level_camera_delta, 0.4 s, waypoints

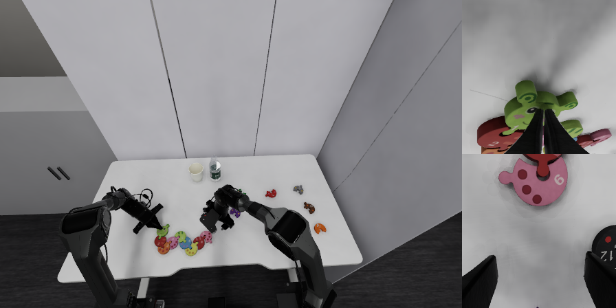R -49 822 380, -16 99 -2, -73 -11 68, 69. L -302 854 369, 52 84 -16, 65 -27 71, 0. Camera 880, 1 72 69, 100 -1 0

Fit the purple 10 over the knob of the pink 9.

R586511574510482486499 L499504498500501501500
